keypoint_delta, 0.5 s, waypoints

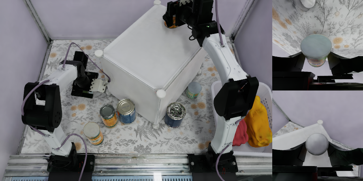R 141 595 731, -46 23 85, 88 2 47, 67. L -289 877 538, 4 98 20, -18 20 -96, 75. Camera 945, -2 86 51, 100 2 0

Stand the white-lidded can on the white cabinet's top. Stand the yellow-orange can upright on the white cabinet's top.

R502500502543501525473499483 L499501499508491541493507461
